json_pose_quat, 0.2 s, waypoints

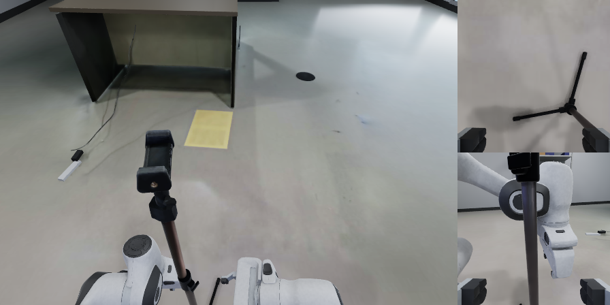R 242 40 473, 14 93 -35, 99 -16 -3, 78. L 325 251 314, -2 1 -100, -1 -100 -1, 78. Camera 39 32 1190, 72 -2 -69, -3 -100 0
{"right": {"position": [0.242, 0.040, 0.473], "rotation": [0.380, -0.632, -0.526, -0.423], "gripper": 0.078}, "left": {"position": [0.325, 0.251, 0.314], "rotation": [0.003, -1.000, 0.004, 0.012], "gripper": 0.078}}

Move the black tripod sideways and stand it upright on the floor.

{"right": {"position": [0.245, 0.050, 0.474], "rotation": [0.392, -0.605, -0.538, -0.436]}}
